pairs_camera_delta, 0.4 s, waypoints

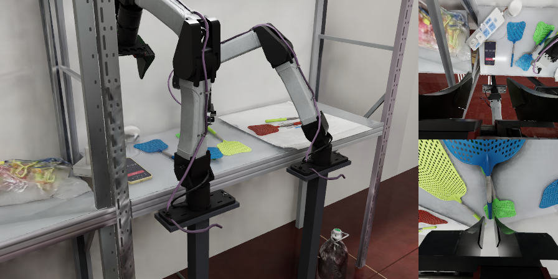R -25 -44 1500, -1 90 43, -100 1 -5, 23. L -230 -175 1161, -29 68 68, 81 -20 55, 87. Camera 580, 0 -93 -38

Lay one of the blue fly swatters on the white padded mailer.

R: position x=-1 y=+29 z=+12 rotation rx=+0.0 ry=-0.5 rz=-0.2 grip=+1 | L: position x=+0 y=+0 z=+0
